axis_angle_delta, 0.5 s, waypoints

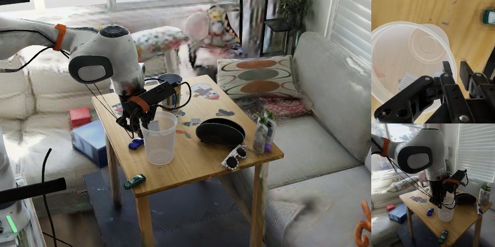R 435 -174 121, 19 3 -98, -96 -20 -19, 19. Camera 71 -1202 875, 37 75 -56, 90 -44 0

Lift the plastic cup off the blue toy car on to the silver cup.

position: 0.5 0.1 -0.2; rotation: 0.55 0.83 0.05 0.5; gripper: 0.0
